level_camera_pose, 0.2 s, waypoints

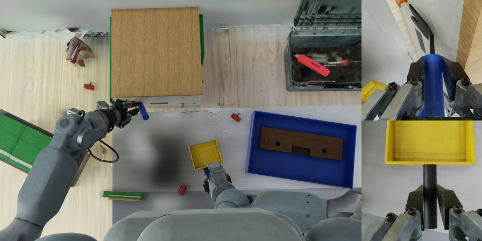R 109 1299 42, -11 94 32, 95 0 31, 16. L -137 1173 264, 51 76 41, 14 -54 83, 20. Camera 1330, 0 98 18, 100 0 0
R527825261489594532595500531016 L466793316551576541514446583020

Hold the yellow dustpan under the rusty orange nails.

R524822261488594532593500536000 L466793316551576541514446583000
